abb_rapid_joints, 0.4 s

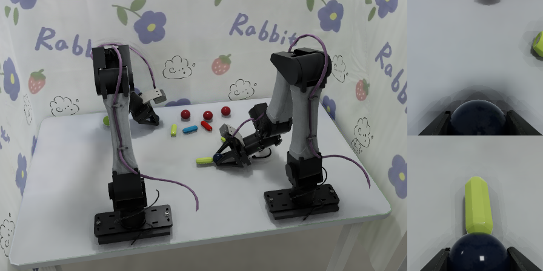R joints 11 105 22 17 -61 -60, 207 -42 16, 3 89 -45, 100 -6 -6, 35. L joints 2 131 91 -46 36 79, 439 145 20, 8 -58 -81, -98 -18 3, 35. Camera -660 162 864, 75 -13 -65, -17 -99 0
T_ROB_R: MoveAbsJ [10.9,104.9,21.5,16.8,-60.5,-59.5], vmax, fine, tool0;
T_ROB_R: g_MoveTo 34.5;
T_ROB_L: MoveAbsJ [1.7,130.7,91.0,-45.6,35.6,79.1], vmax, fine, tool0;
T_ROB_L: g_MoveTo 34.9;

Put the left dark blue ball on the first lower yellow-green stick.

T_ROB_R: g_MoveTo 23.5;
T_ROB_L: MoveAbsJ [0.8,120.7,84.7,-50.3,36.5,82.1], vmax, fine, tool0;
T_ROB_L: g_MoveTo 24.5;
